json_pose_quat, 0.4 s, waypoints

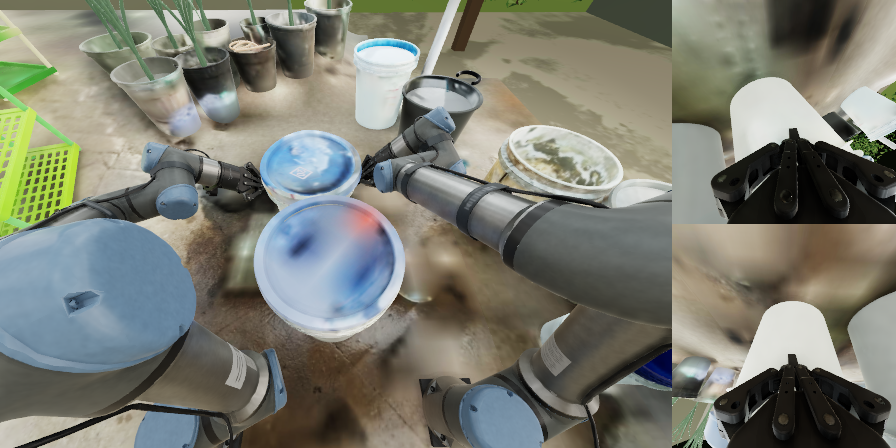R 623 -76 226, 5 66 -75, -99 -4 -10, 0. L 608 220 224, 35 -65 -68, 90 3 43, 0. Camera 76 -1 767, 57 -1 -82, -1 -100 0
{"right": {"position": [0.623, -0.076, 0.226], "rotation": [0.276, -0.687, 0.636, 0.216], "gripper": 0.000}, "left": {"position": [0.608, 0.220, 0.224], "rotation": [0.392, 0.689, 0.603, -0.091], "gripper": 0.000}}

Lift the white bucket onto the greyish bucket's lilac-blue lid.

{"right": {"position": [0.621, -0.073, 0.234], "rotation": [0.280, -0.688, 0.633, 0.218]}, "left": {"position": [0.613, 0.218, 0.228], "rotation": [0.394, 0.689, 0.601, -0.092]}}
